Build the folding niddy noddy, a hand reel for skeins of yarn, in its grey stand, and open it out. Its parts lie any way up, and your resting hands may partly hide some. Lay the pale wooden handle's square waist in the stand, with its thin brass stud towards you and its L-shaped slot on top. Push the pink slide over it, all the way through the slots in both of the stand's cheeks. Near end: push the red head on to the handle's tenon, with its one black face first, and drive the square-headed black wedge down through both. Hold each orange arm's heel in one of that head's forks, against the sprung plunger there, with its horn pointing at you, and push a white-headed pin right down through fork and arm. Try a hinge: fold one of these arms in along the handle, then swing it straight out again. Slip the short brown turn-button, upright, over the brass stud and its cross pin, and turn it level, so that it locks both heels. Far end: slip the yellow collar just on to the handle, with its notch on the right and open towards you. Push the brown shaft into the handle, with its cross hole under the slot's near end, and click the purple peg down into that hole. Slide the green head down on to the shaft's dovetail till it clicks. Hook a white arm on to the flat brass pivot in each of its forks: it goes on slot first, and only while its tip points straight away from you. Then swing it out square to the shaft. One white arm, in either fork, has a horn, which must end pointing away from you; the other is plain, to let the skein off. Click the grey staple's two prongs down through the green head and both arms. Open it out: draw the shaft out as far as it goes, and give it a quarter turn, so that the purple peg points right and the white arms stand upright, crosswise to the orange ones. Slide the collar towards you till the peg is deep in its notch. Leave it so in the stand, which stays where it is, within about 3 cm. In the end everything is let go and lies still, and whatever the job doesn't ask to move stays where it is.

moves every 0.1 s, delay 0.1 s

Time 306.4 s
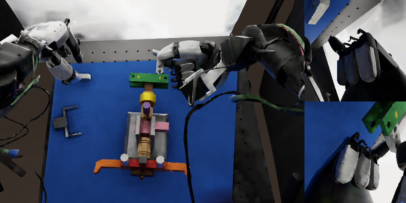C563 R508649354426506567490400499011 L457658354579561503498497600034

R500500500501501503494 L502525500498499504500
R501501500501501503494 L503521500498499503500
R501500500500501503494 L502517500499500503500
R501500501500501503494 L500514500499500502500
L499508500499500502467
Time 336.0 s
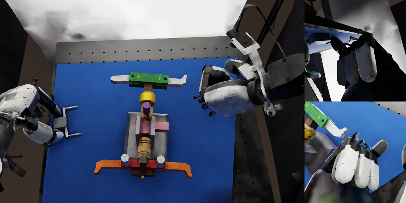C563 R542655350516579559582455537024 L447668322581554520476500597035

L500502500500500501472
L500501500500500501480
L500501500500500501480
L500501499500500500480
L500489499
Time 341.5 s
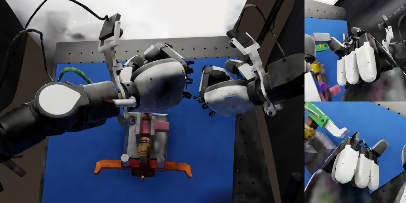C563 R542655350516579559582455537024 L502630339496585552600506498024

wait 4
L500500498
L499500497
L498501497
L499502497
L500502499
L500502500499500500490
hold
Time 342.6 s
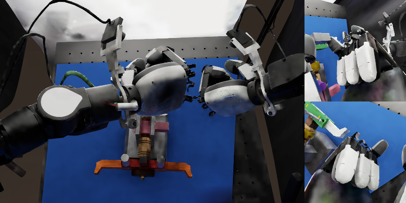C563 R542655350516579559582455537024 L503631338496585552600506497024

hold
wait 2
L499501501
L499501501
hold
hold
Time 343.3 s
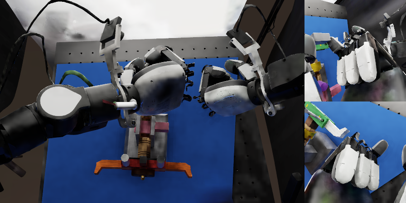C563 R542655350516579559582455537024 L502631338496585552600506498024

L500502500
L499503500
L499504500
L500503500
L500503499
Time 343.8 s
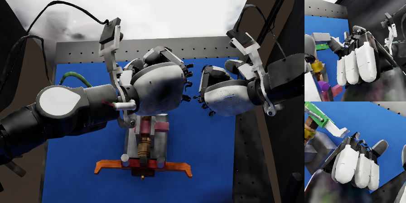C563 R542655350516579559582455537024 L502632338496585552600506498024

L500503499
L501504499
L501504499
L501504499
L501504499
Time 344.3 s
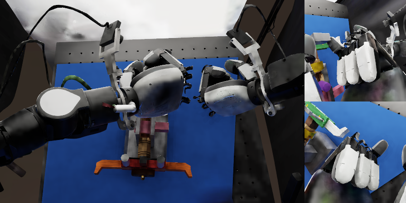C563 R542655350516579559582455537024 L502634338496585552600506497024

L500505499
L501506499
L501504499
L501502499
hold
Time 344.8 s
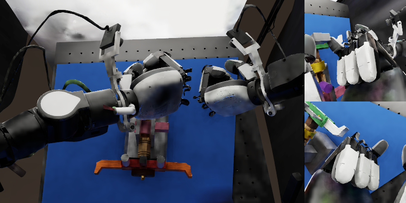C563 R542655350516579559582455537024 L501635338496585552600506497024

hold
L500501500
L498501501500500499490
L497501501
L498501500500500498490
L499500500
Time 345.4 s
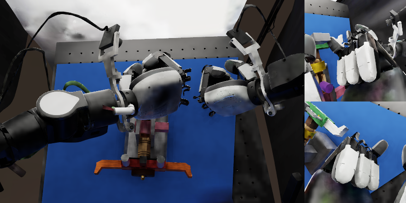C563 R542655350516579559582455537024 L501636338497585552600505497024

hold
L499500500499500499490
hold
L499500500500500498490
hold
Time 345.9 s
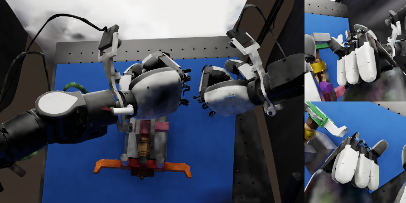C563 R542655350516579559582455537024 L501636338499585552600503497024

L500503499
L502502499500500498490
L502505498
L501507498
L500508499
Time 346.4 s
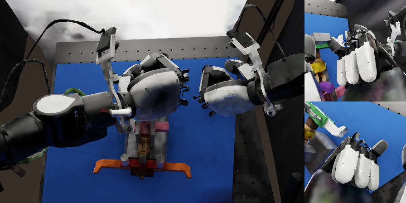C563 R542655350516579559582455537024 L501637338500585552600501497024

L501508499
L501508498
L501509498
L501509498
L501510497
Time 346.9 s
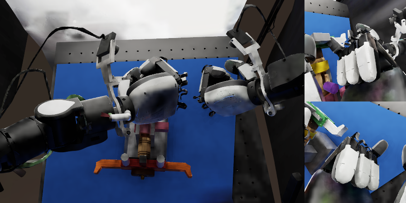C563 R542655350516579559582455537024 L501639338500585553600501497024

L501509497
L501508498
L501507498
L500506498
L500506498
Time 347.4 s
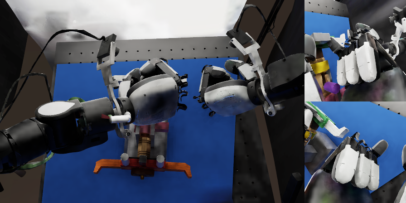C563 R542655350516579559582455537024 L501640338501584554600501496024

L500506498
L500506498
L500506498
L500505498
L500505498
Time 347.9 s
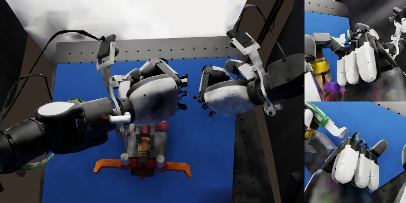C563 R542655350516579559582455537024 L501640338502584554600500497024

L500505498
L500505498
L500505498
L500505498
L500504498
L500504498
L500505498
L500505498
L500500499
L499496501
L498496502499499501520
L498497501500499500520
L499497501501500500516
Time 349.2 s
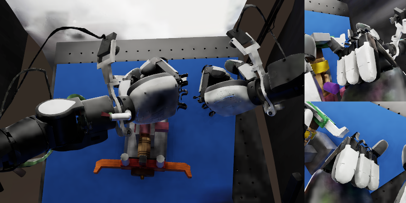C563 R542655350516579559582455537024 L501640338500586551600501497026

L500494502502500500509
L501492502503500500507
L501492502503501499505
L500494502501501499505
L499496502
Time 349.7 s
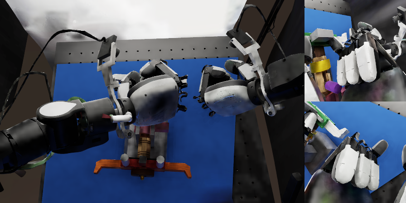C563 R542655350516579559582455537024 L501641337500586551600502497033

L499497502
L500498501
hold
hold
R497495502503495497500 L500489499
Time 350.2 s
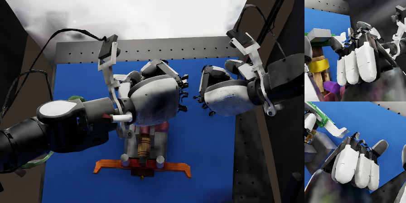C563 R542655350516579559582455537024 L501641337500586551600501497033

R494490503507489494500 L501479496
R489486502512480490500 L488469493501500499506
R485484501514475487500 L476467490500500498506
R483486497513473484500 L448487490499501500508
R481487495513471483500 L427505491498502502507
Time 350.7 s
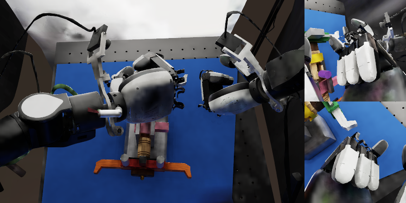C563 R539650350509565575560436548024 L497631333504587550600499495035

R483488494513471482505 L420529494496502507509
R484489493513472481505 L423540499497502510508
R486489494512472480505 L442546506497501511506
R487489495512472479500 L460548510497501511505
R489489498512473478505 L479539512498500508500
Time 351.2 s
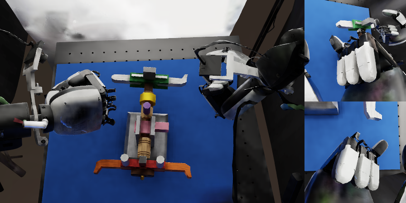C563 R534646347487547587508413548025 L465645332494588547599512491040

R488488499513474478500 L491531511499499506500
R487486501513474478500 L498517506
R486485501513474478500 L502508501
R484483503512474477500 L502503499
R482482503512474477500
